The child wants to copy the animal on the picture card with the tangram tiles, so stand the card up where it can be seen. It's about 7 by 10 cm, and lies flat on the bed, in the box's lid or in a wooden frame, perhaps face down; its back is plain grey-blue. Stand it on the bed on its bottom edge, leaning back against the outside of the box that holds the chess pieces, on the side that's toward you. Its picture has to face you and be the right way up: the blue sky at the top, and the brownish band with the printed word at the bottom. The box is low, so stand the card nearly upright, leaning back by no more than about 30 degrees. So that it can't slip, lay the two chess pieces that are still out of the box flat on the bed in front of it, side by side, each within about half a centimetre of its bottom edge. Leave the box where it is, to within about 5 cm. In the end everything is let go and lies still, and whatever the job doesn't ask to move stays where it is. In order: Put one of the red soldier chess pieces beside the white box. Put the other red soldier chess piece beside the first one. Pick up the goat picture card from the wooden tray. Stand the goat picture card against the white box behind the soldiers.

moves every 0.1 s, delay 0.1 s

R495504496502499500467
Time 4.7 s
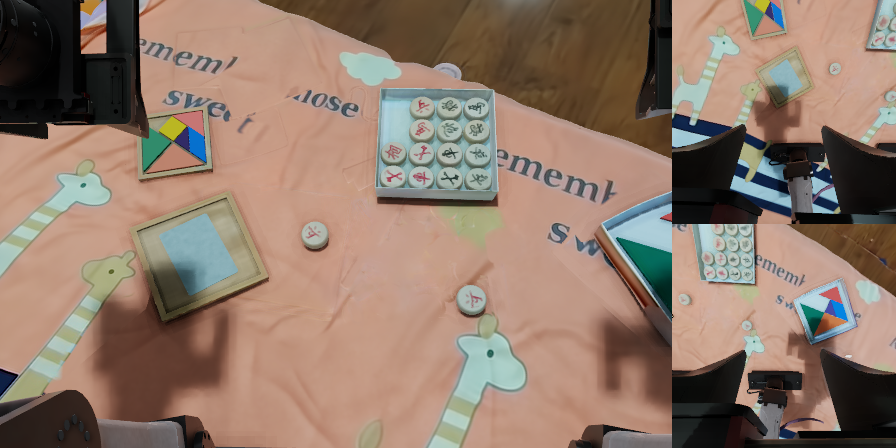C565 R563603317500588547600500499087 L441605320502590543600500496087

R491508491503497499467
R481527488503494499480
R472541488503490498500
R466557486499488498500
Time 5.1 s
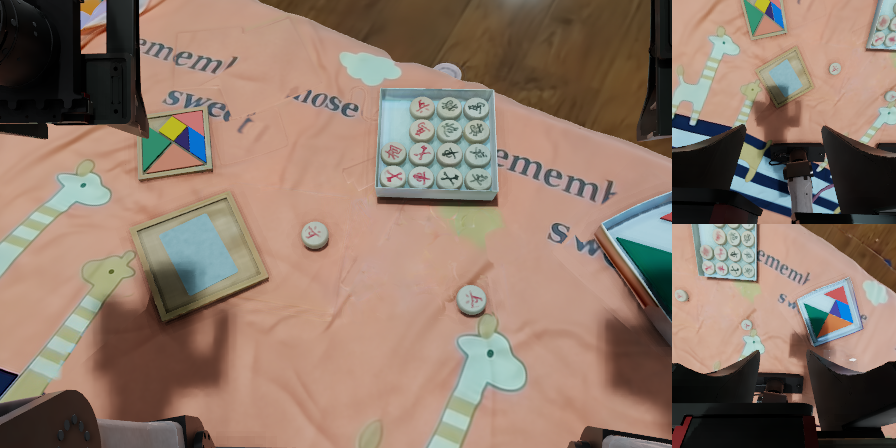C565 R558613315497588548600500505054 L441605320502590543600500496087

R466564487497489499500
R467567487497490498500
R467566487498490498500
R467569486496491498500
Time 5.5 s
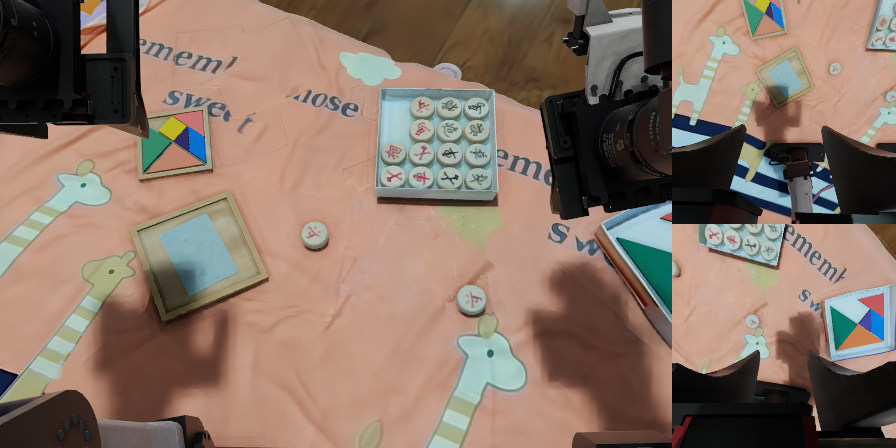C565 R546638311490590542598500522054 L441605320502590543600500496087

R467573486494491498500
R469571486495492497500
R470568487495492497500
R478551489496494497500
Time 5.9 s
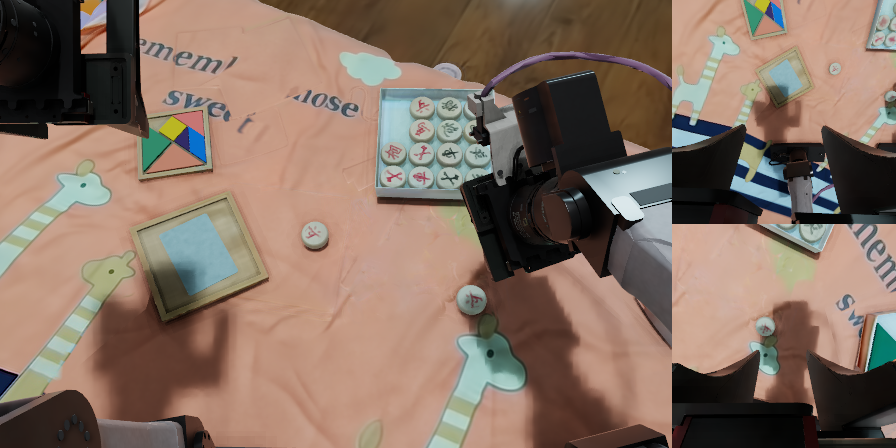C565 R534663307486592536593500536054 L441605320502590543600500496087

R486536491497497498500
R493517497
R497506500
R499501502
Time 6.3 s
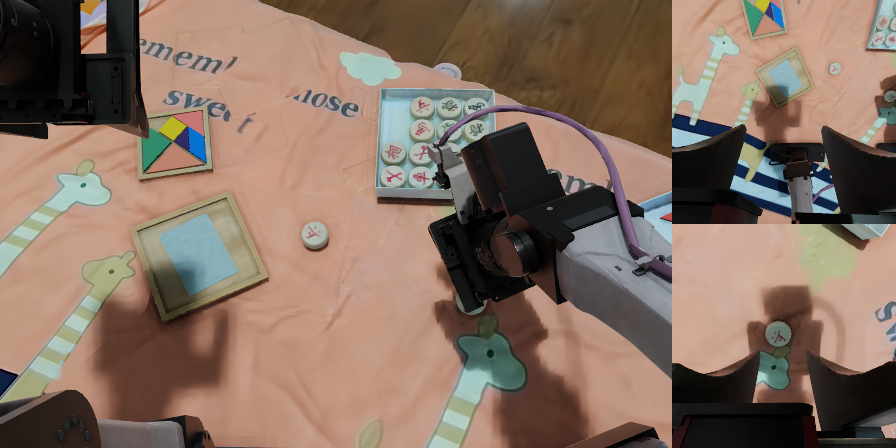C565 R531671304485594532592501540054 L441605320502590543600500496087

R500500503
R500500502
R500500502
hold
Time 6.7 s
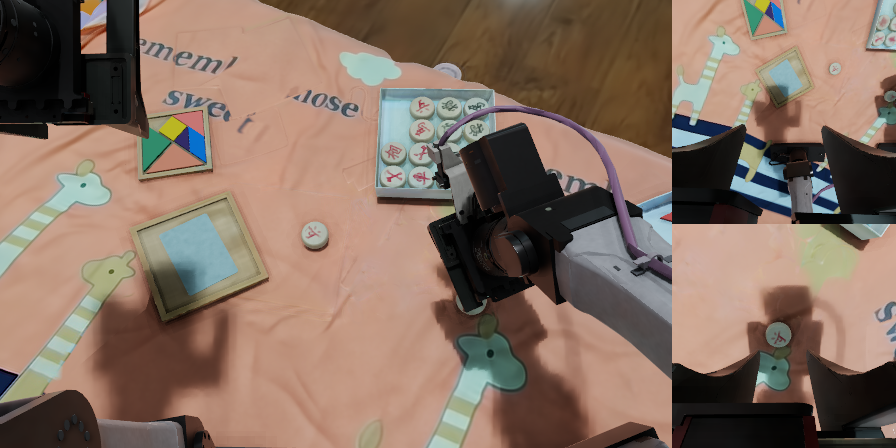C565 R531672304486594532592501539054 L441605320502590543600500496087

hold
hold
hold
R496506500
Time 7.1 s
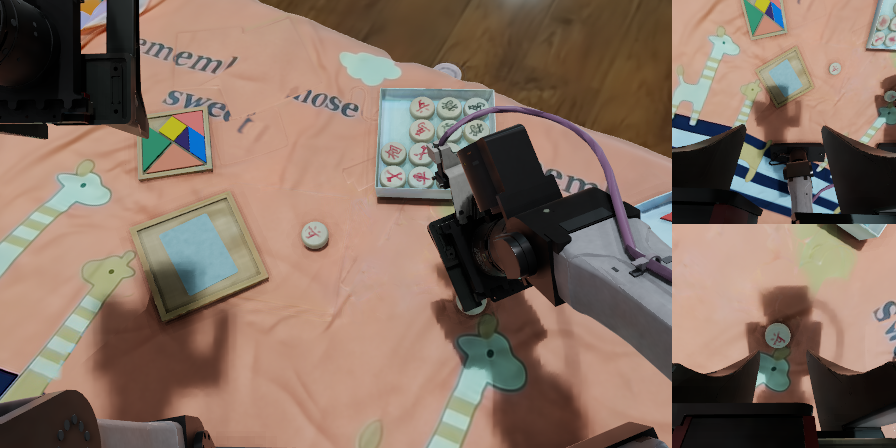C565 R531672305487593533592500538054 L441605320502590543600500496087

R493513499
R495524498
R498532496
R501527496
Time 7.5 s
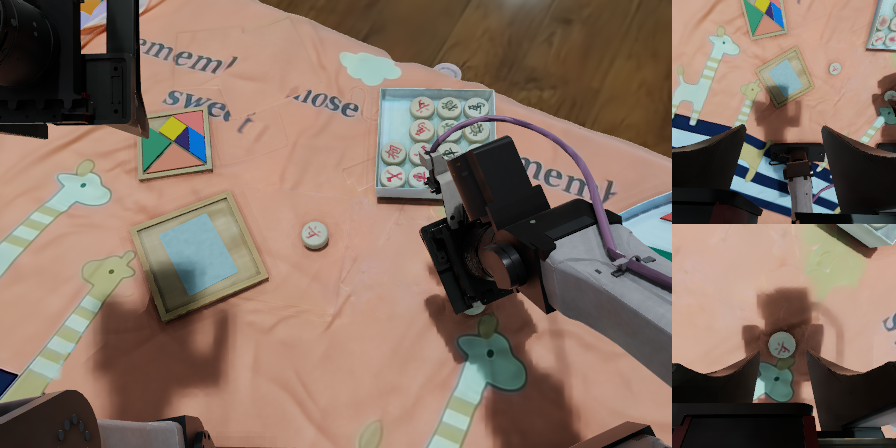C565 R529677306486593535592500539054 L441605320502590543600500496087

R501518495
R501508498
R500503500
hold
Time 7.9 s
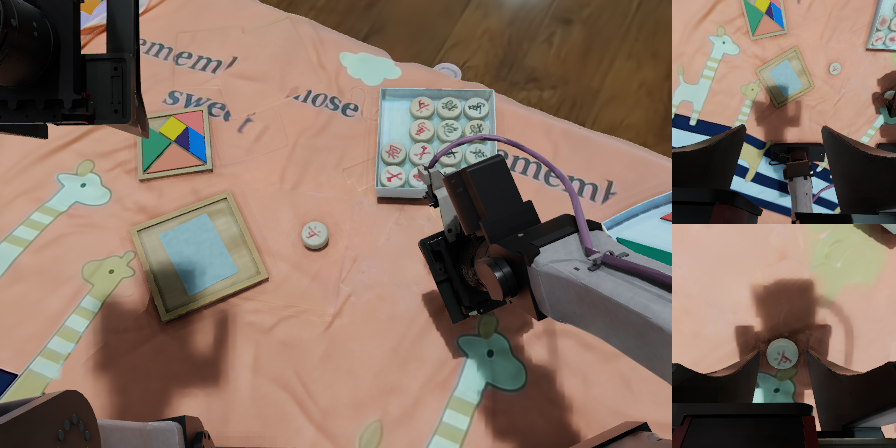C565 R529682305487593534592500538054 L441605320502590543600500496087

hold
hold
R500501500500500500474
R500500500500500500474
R500500500500500500485
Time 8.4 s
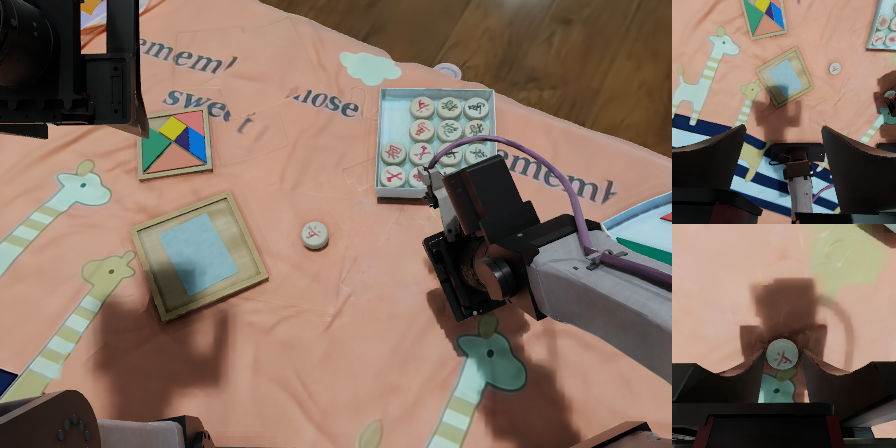C565 R529683305487593533592500538040 L441605320502590543600500496087

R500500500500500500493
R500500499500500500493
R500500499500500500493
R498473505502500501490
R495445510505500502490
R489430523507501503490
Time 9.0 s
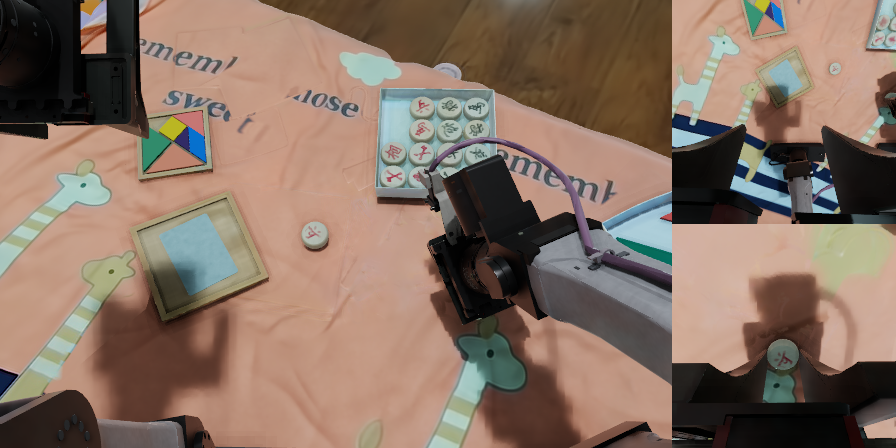C565 R530681302488595529592500538036 L441605320502590543600500496087

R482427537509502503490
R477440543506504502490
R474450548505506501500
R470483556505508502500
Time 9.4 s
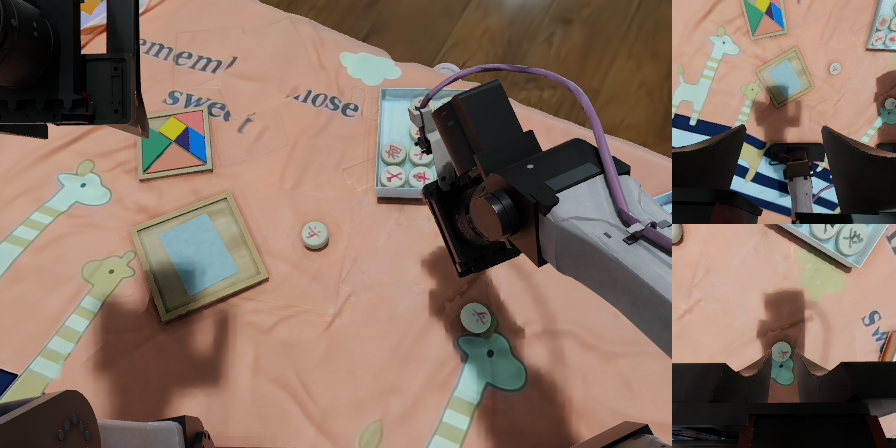C565 R525661312488593534593499537025 L441605320502590543600500496087

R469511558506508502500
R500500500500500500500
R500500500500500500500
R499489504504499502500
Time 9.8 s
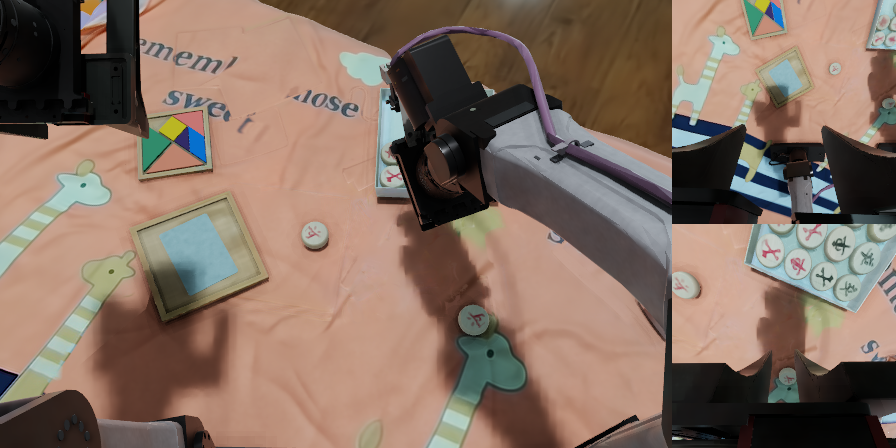C565 R519662321490593534595498532025 L441605320502590543600500496087

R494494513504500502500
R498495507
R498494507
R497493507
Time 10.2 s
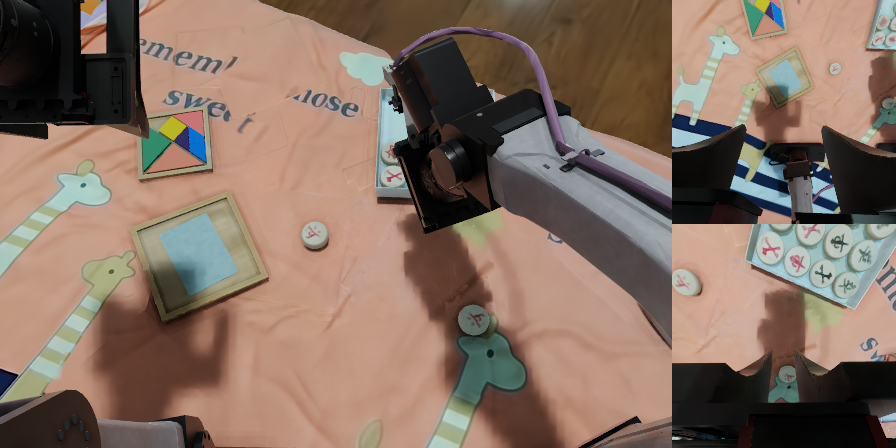C565 R518662322489593536595499532025 L441605320502590543600500496087

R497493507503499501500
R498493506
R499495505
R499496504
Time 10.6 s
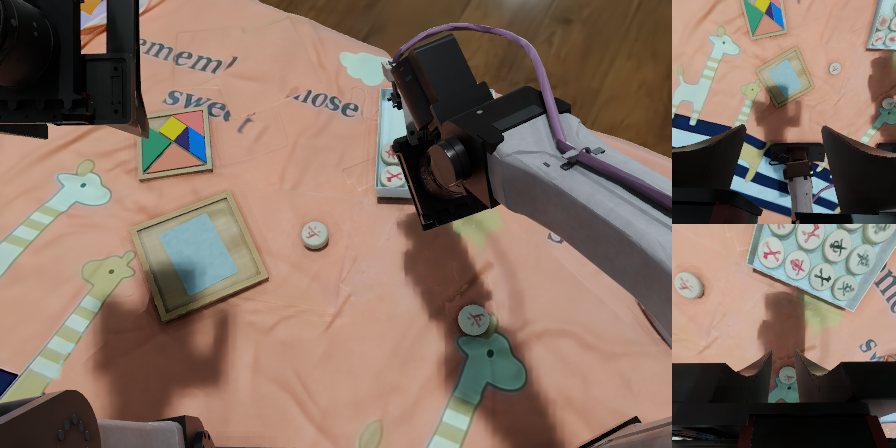C565 R518661323489592537595499532025 L441605320502590543600500496087

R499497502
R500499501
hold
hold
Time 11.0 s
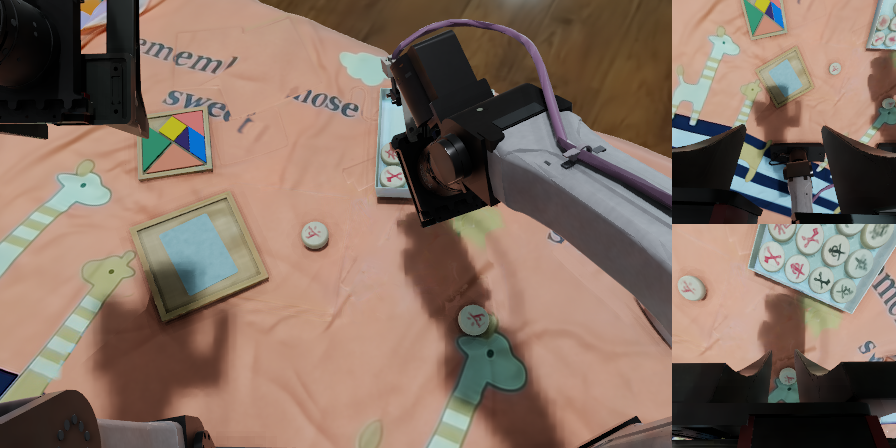C565 R518661324488592538595499532025 L441605320502590543600500496087

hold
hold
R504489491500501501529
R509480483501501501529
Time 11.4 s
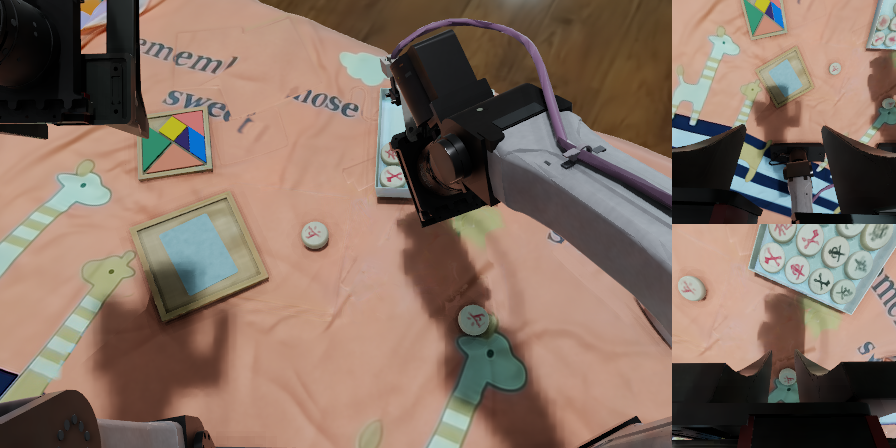C565 R518661324488592538595499533031 L441605320502590543600500496087

R516478467501503501517
R521482455500504501500
R526515447498505500500
R526543448497506500500
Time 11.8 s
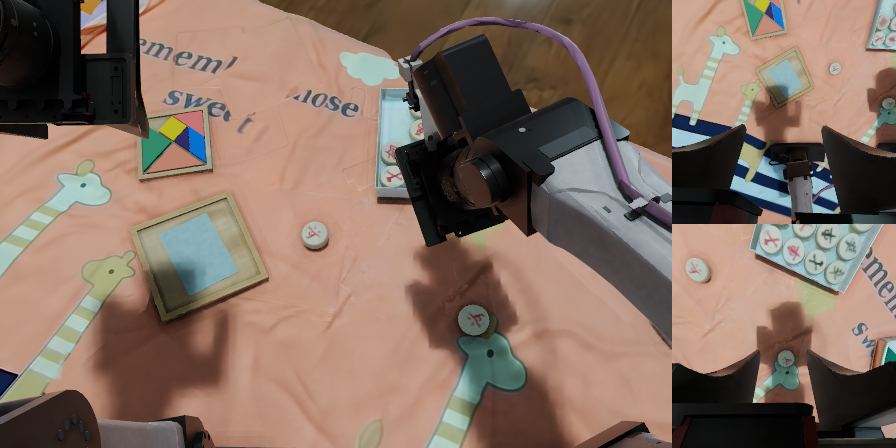C565 R522653315487590541595499532054 L441605320502590543600500496087

R521551458497506500500
R517544466497505500500
R511531478496505499500
R509524483493504497500
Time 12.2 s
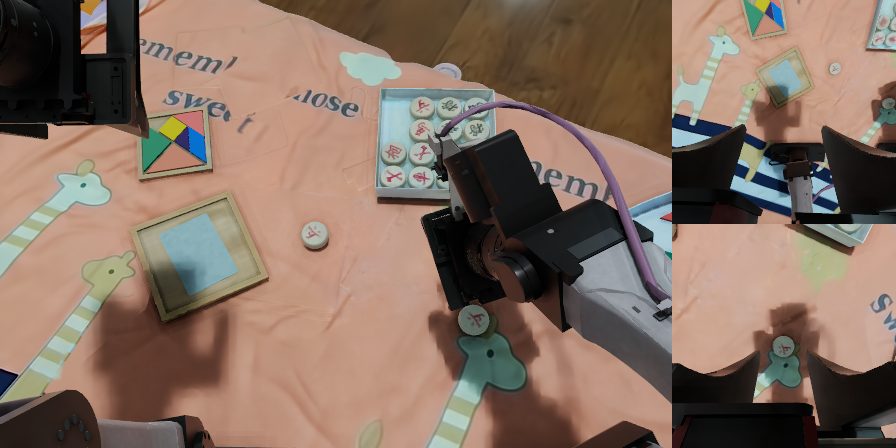C565 R528667303487590541595500530054 L441605320502590543600500496087

R506517489494504498500
R506514491494503498500
R505511491496503499500
R504510491496503499500
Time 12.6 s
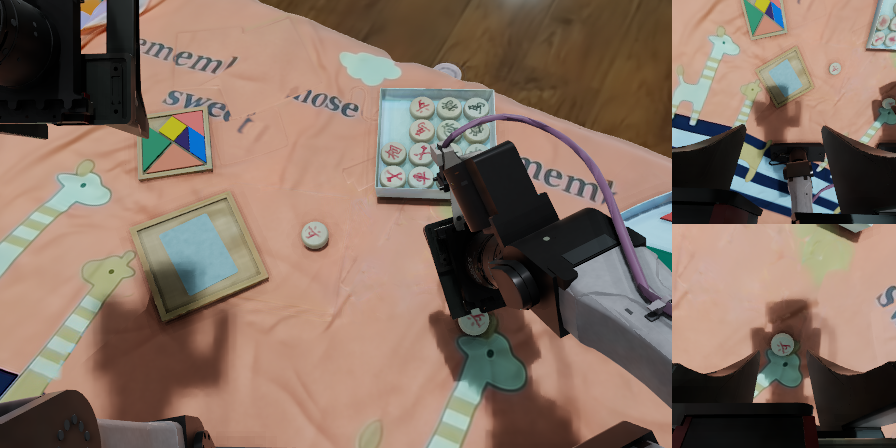C565 R528668302488591539596500529054 L441605320502590543600500496087

R504510491496503499500
R504510491496503499500
R504509492497502499500
R503505495
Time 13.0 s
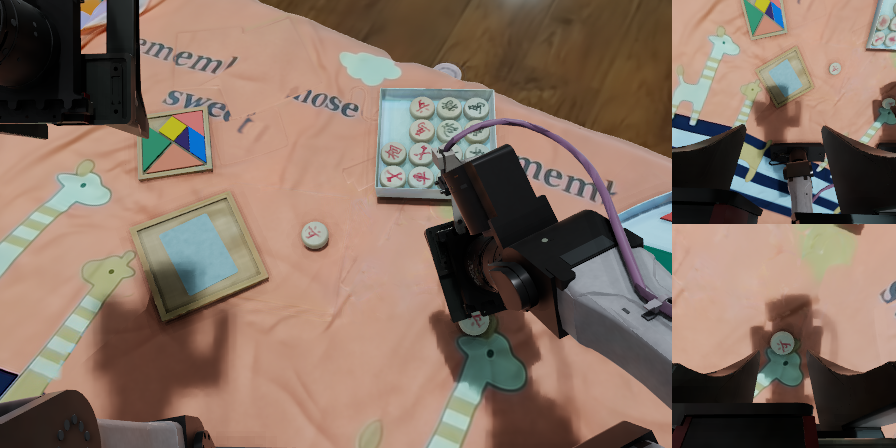C565 R528670301489592537596500528054 L441605320502590543600500496087

R502502498
hold
hold
R501508496
R501515493
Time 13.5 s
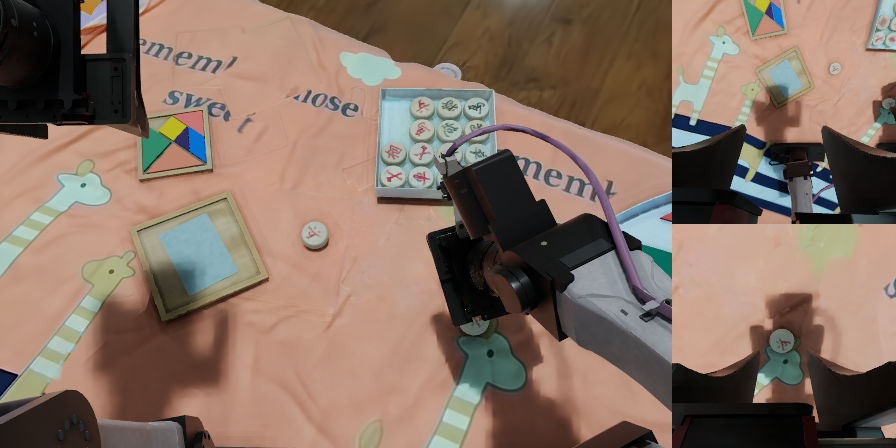C565 R529671300490593537596500527054 L441605320502590543600500496087

R501525492
R500531495
R500526495
R500519494
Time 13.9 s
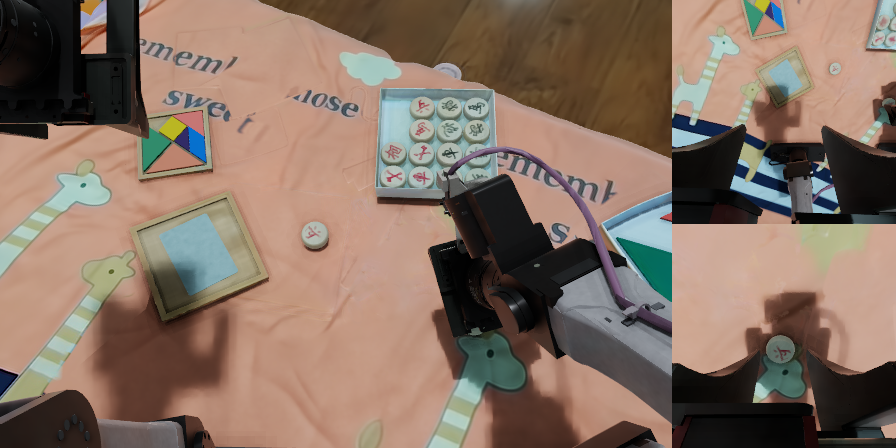C565 R530679299490592537597500526054 L441605320502590543600500496087

R498508498
R497503500
R498500500
R498500500
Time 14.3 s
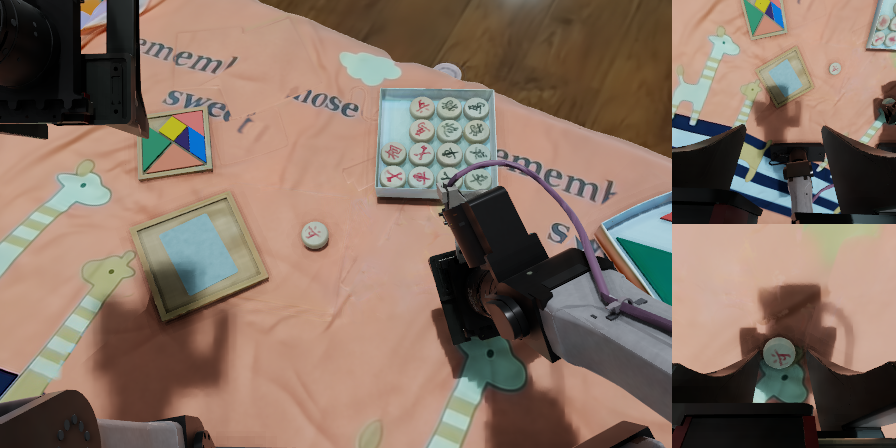C565 R530683298491593536597500526054 L441605320502590543600500496087

R498500500
R498499500
R498500500
hold
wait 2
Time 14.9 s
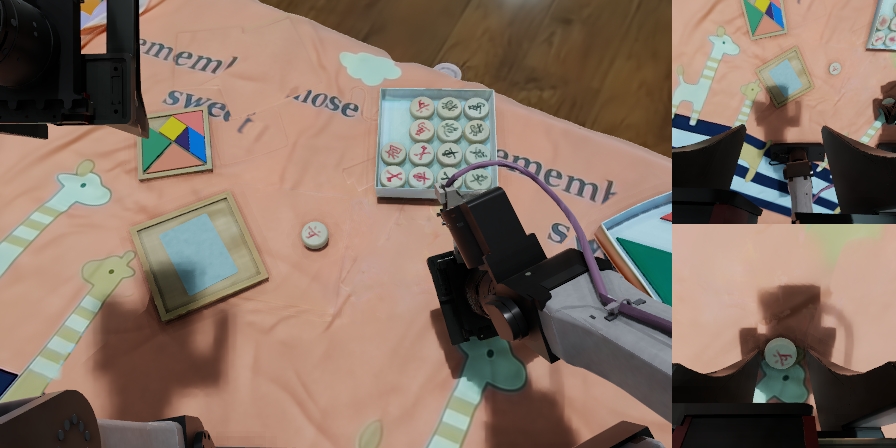C565 R530683298490593536596500526054 L441605320502590543600500496087

hold
R500500500500500500474
R500500500500500500474
R500500500500500500484
R500500500500500500493
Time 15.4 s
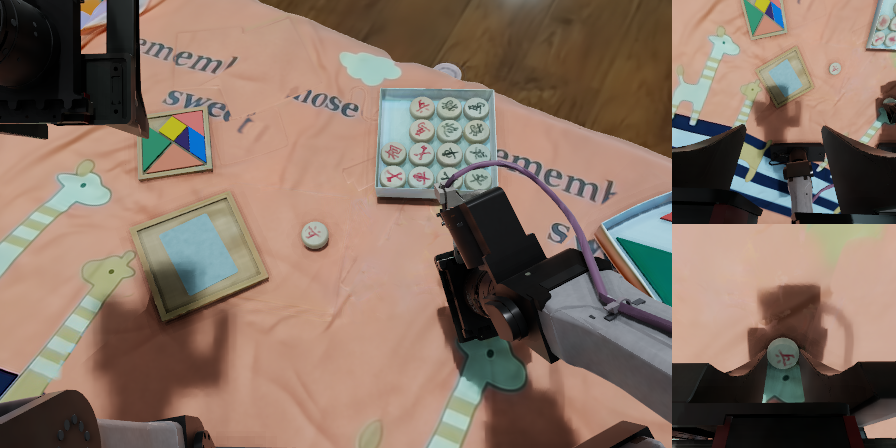C565 R530683298490593536596500526036 L441605320502590543600500496087

R500500500500500500493
R500500500500500500493
R497476505502500501490
R494452511505500502490
R489434521508500504490
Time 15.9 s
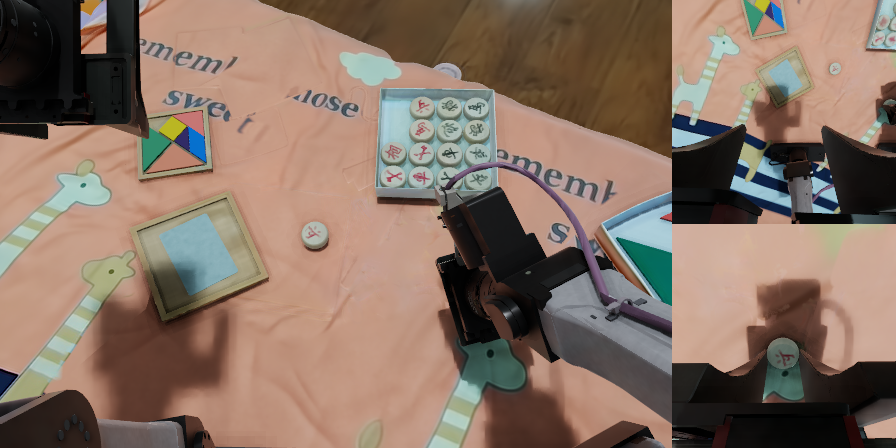C565 R531681296492594533596499527036 L441605320502590543600500496087

R484427532511500505490
R482440537505500502490
R480451541501500500490
R475469552502500500490
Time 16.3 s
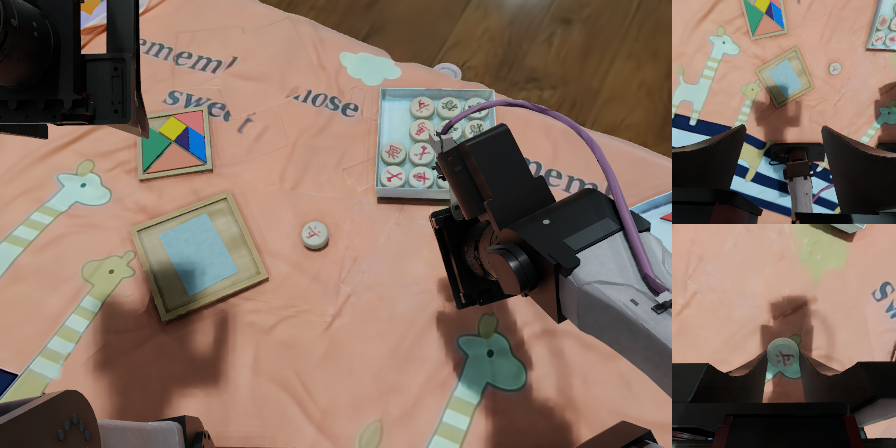C565 R526662304490592537596500527036 L441605320502590543600500496087

R472482557504500501490
R473505555504500500490
R474522554503499500490
R481524541502500500490
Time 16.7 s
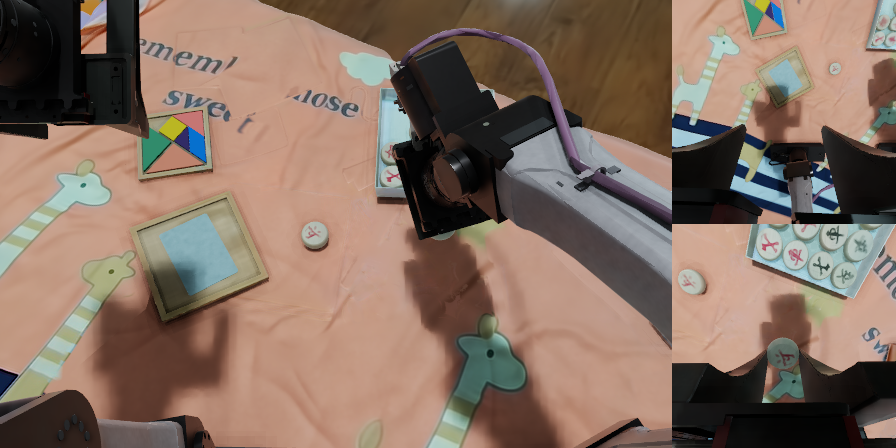C565 R517661322490592538596499527036 L441605320502590543600500496087

R486517532
R495509514501500500490
R501508502499500499490
R503505497
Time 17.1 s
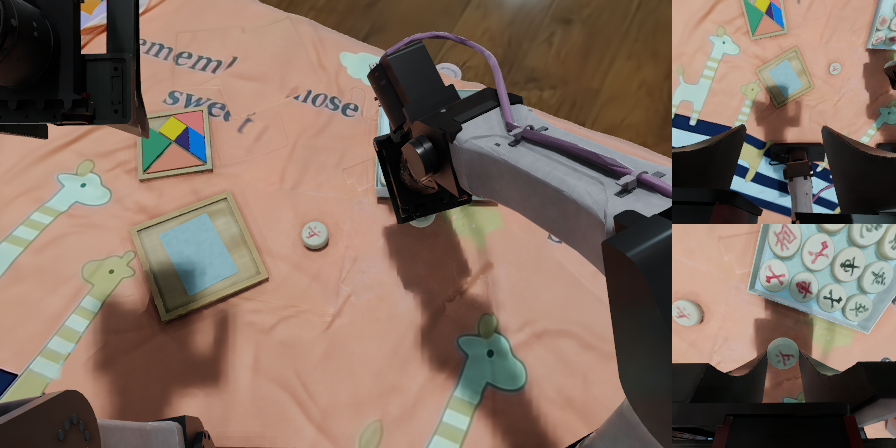C565 R514669329491592537596499527036 L441605320502590543600500496087

R503504497
R503503498
R503502499
R502502499
R502502499
R502502500
R502502500
R502501500
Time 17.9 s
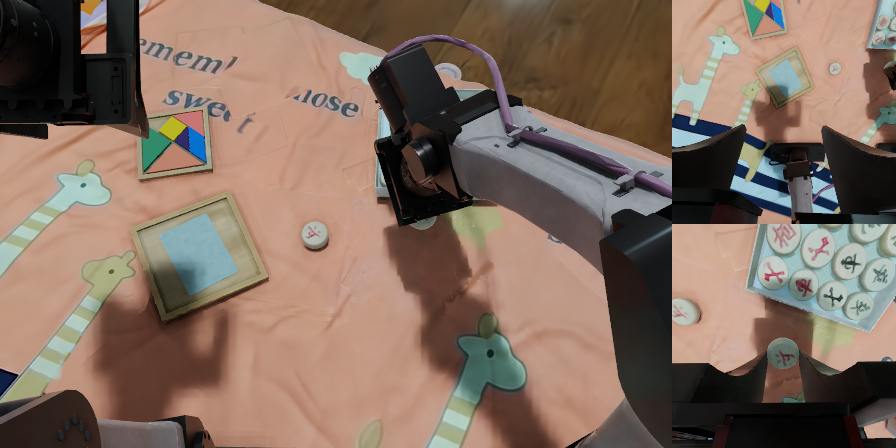C565 R514670328491593536596498527036 L441605320502590543600500496087

hold
hold
R501507503
R500514506
R500524511
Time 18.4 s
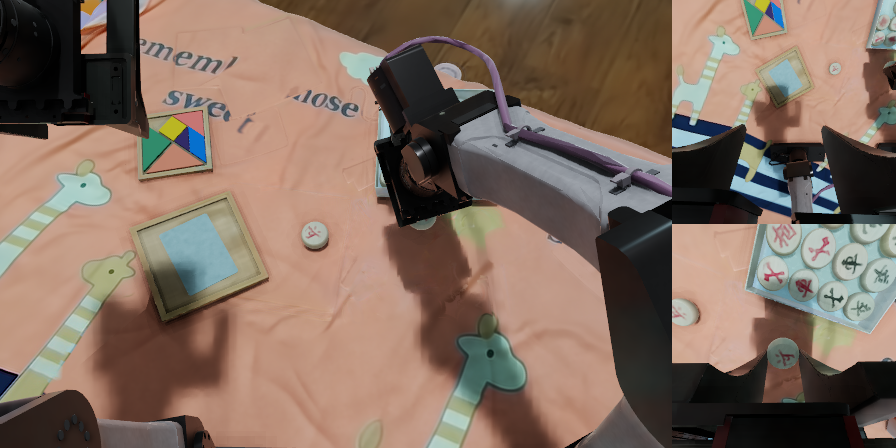C565 R514671329491593536596498527036 L441605320502590543600500496087

R501530514
R502525512
R503517508
R502506505
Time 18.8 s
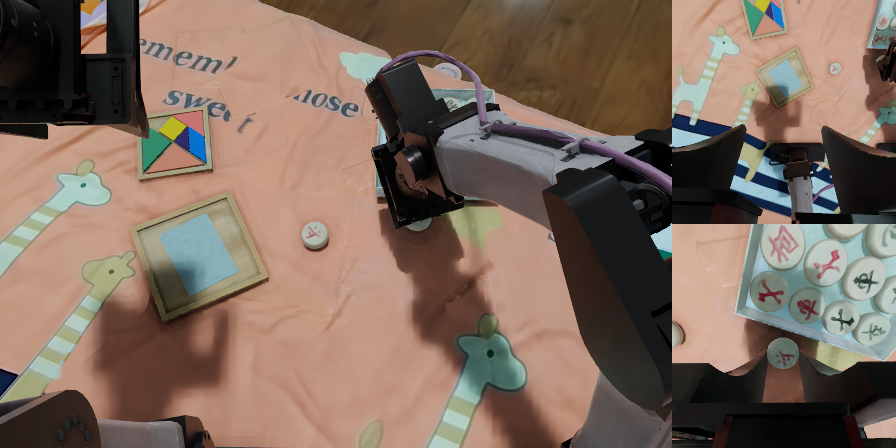C565 R514681332492593536596497528036 L441605320502590543600500496087

R501501504
R501499504
R501499503
R501499503
R500500502
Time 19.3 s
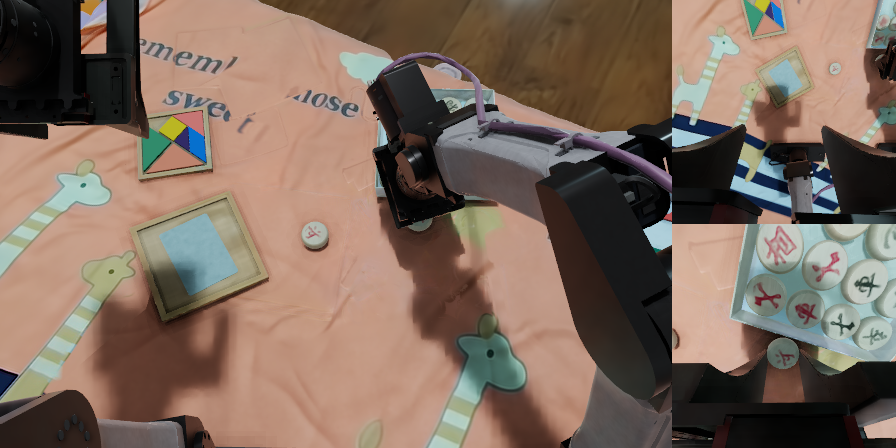C565 R514682333493593536596497528036 L441605320502590543600500496087

hold
hold
hold
hold
R499500500500500501514
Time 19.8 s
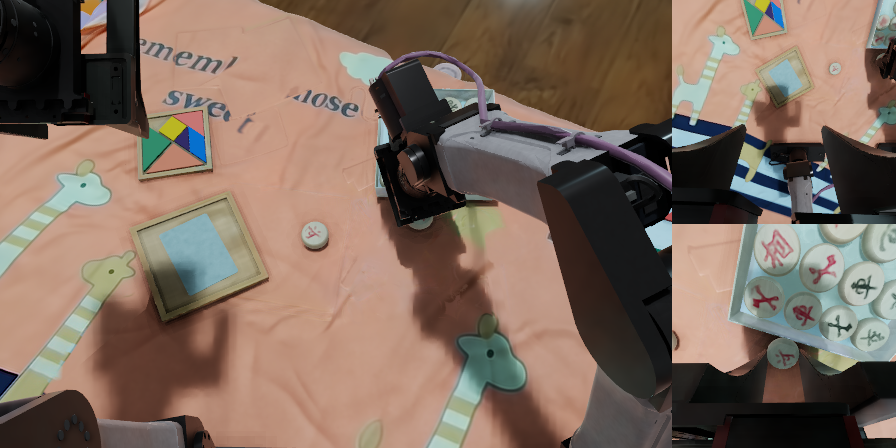C565 R514682333492593536596497528036 L441605320502590543600500496087

R499500500500500500510
R500500500500500500507
hold
hold
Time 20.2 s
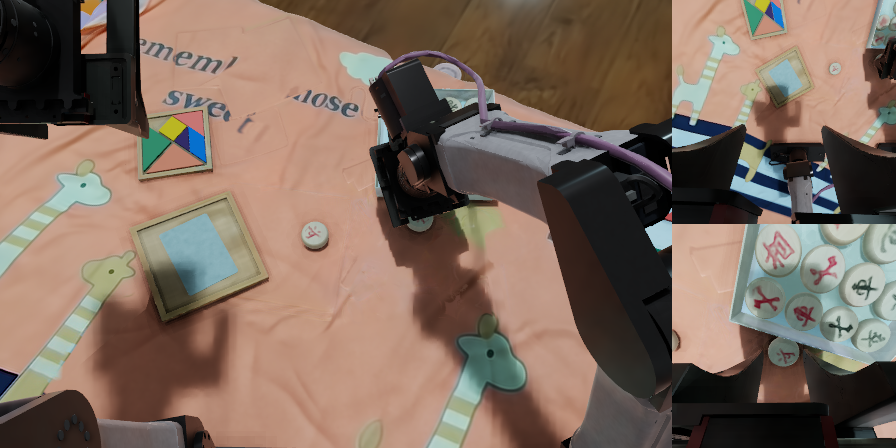C565 R514682333492593536596498528046 L441605320502590543600500496087

hold
R498473503502500501500
R497447506505500502500
R491427509507499503500
R482413516511498506500
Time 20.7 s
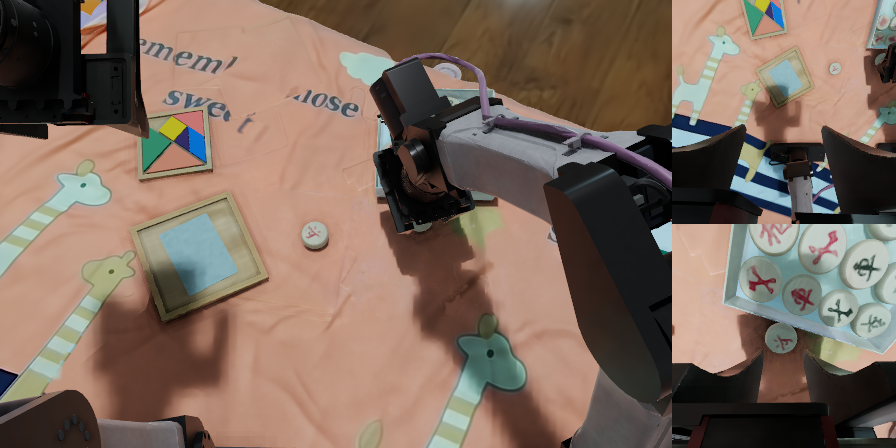C565 R516678330494595531596497528046 L441605320502590543600500496087

R468432511507494504500
R456457502502490502500
R441478495501486501508
R435493492500485501508
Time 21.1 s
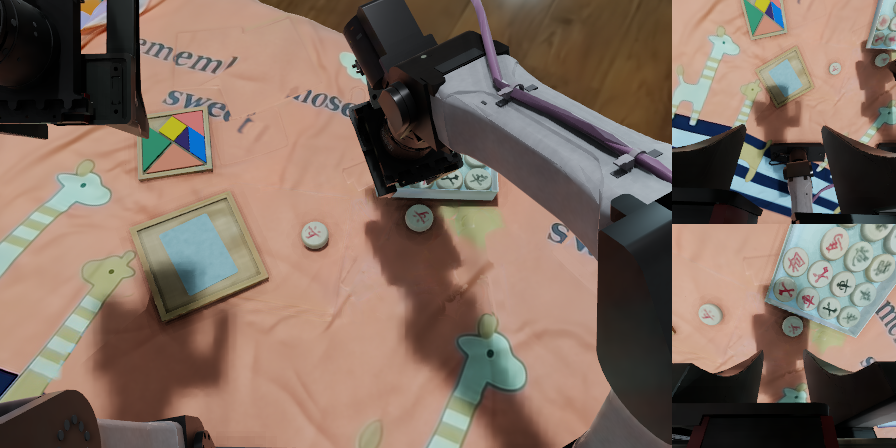C565 R507659333490593535594498534047 L441605320502590543600500496087

R435513493500486502506
R436527496501487503500
R447524501503490504500
R457514503503493504500
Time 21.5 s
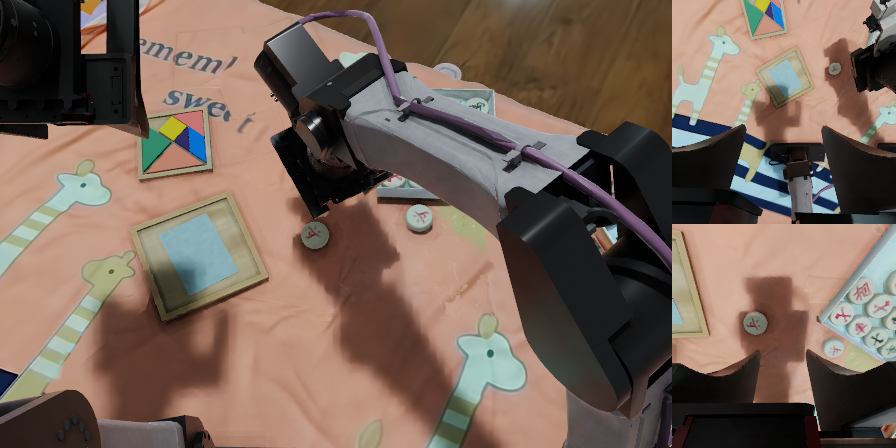C565 R486669330483594531586498551053 L441605320502590543600500496087

R477506499502496502500
R491506494500498500500
R497504493
R497504493
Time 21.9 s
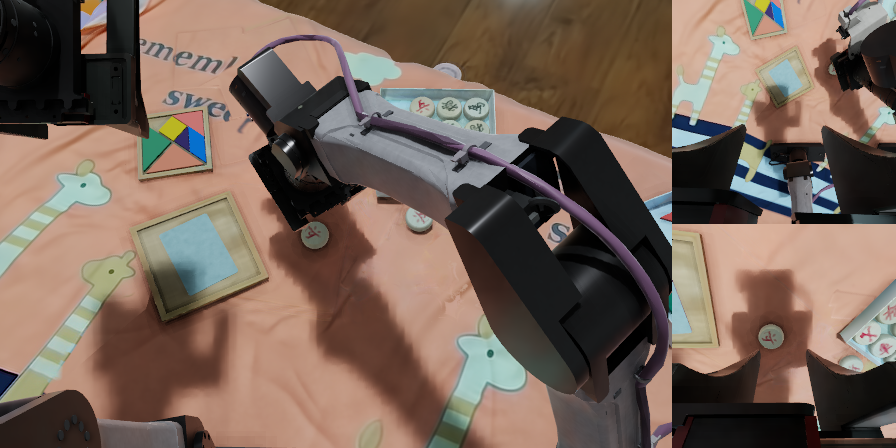C565 R483672330482593531585499553053 L441605320502590543600500496087

R496502495
R496501495
R496501495
R496501495
R496500496
R497500498
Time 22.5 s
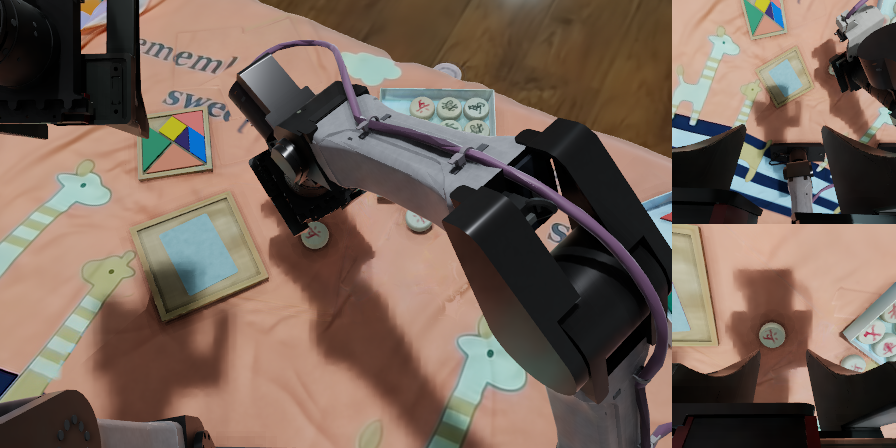C565 R482672329482594530584499554053 L441605320502590543600500496087

hold
hold
hold
R496506499
R491513498
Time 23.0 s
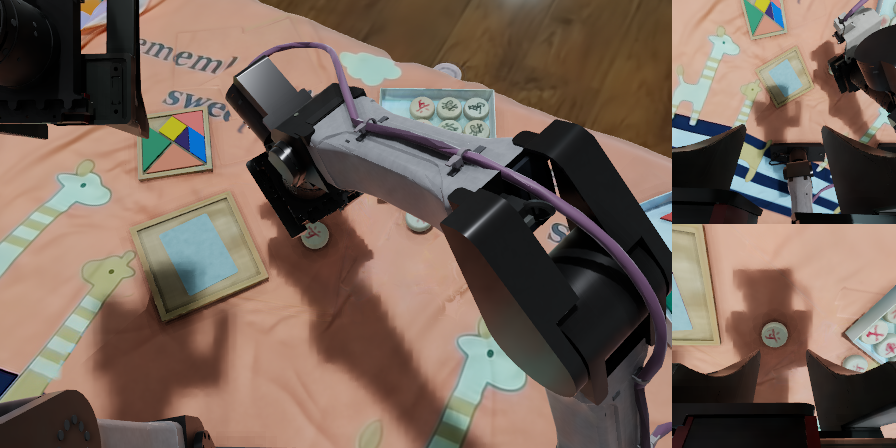C565 R482672329482593530584499554053 L441605320502590543600500496087

R492524496
R497533496
R502529497498501498500
R504520498499502498500
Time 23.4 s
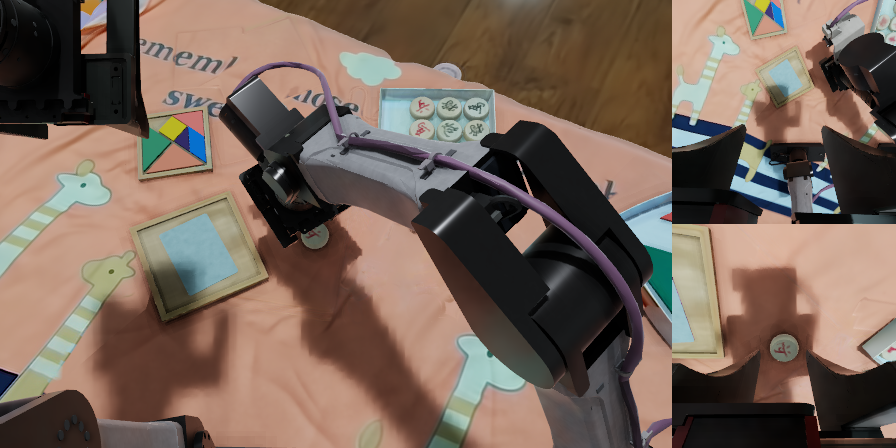C565 R478679328480593531584500555053 L441605320502590543600500496087

R503509500
R502502501
R502501501
R502501501
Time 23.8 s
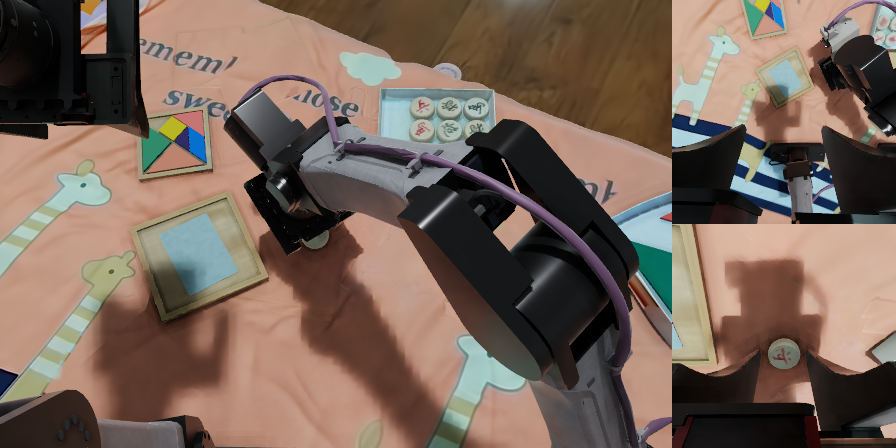C565 R479683328481593530584500554053 L441605320502590543600500496087

R502501501
R502501501
R502501501
R502501500
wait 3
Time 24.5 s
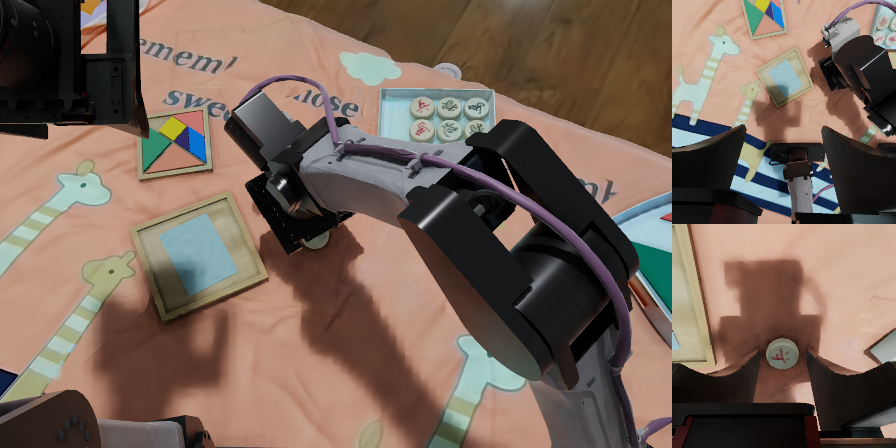C565 R479683328482594531585499553053 L441605320502590543600500496087

hold
R500500500500500500474
R500500500500500500474
R500500500500500500484
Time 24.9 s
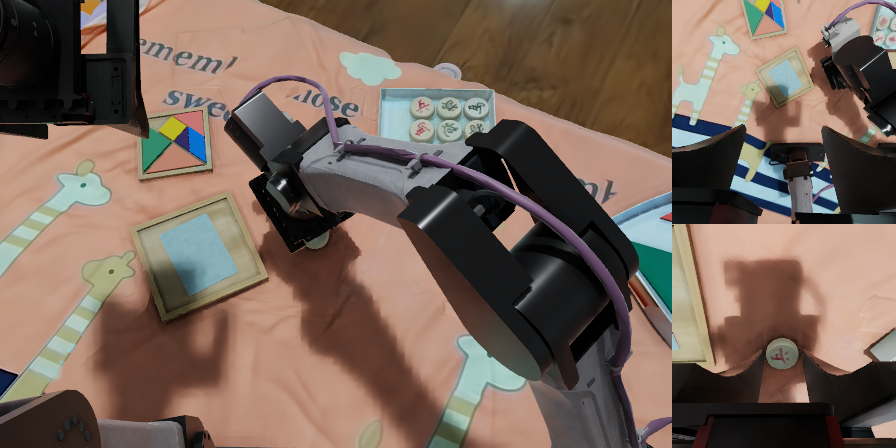C565 R479683328482594531585499553040 L441605320502590543600500496087

R500500500500499500493
R500500500500499500493
R500500500500500500493
R496465504502500503490
R492431509505500505490
R502416510507502507490
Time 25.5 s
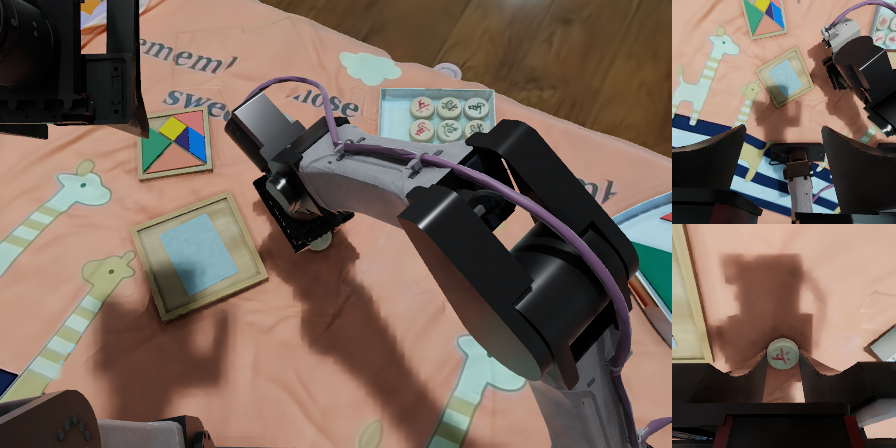C565 R482681325487596526584497553035 L441605320502590543600500496087

R507407517511504510490
R535423508508507507490
R560444502504511503490
R574468502504514502490
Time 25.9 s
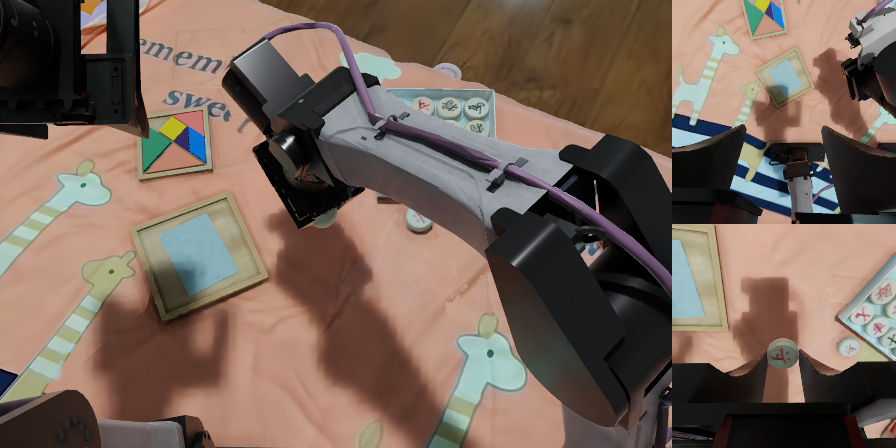C565 R486661327483593532587499550035 L441605320502590543600500496087

R575484503504514502490
R571506504505512502490
R569521504505511501490
R555522500503507501490
